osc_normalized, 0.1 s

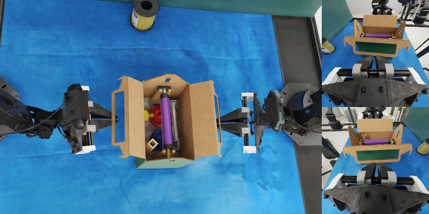R -56 -137 134, 8 90 -42, 100 -9 1, 0. L -49 138 140, 11 -91 -40, -99 -11 -2, 0. Camera -249 189 892, 29 -22 -93, -5 -98 21

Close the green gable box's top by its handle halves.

[-0.002, 0.024, 0.063, -0.033, 0.009, 0.002, 1.00, -0.001, -0.027, 0.059, 0.037, 0.006, -0.003, 1.00]
